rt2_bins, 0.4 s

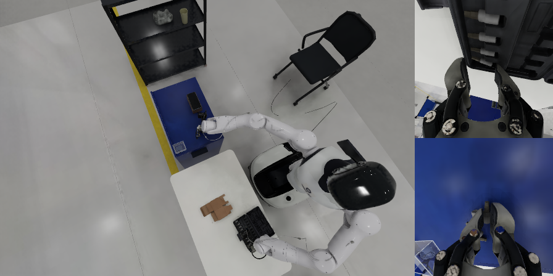R 442 -718 163, 13 -35 -93, -87 40 -28, 10. L 525 234 36, 22 21 -95, -97 -2 -23, 37. Camera 641 -246 1531, -15 -27 -95, -88 48 0

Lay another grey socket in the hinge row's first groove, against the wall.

0 128 128 132 128 128 128 248 128 128 132 128 128 127 174
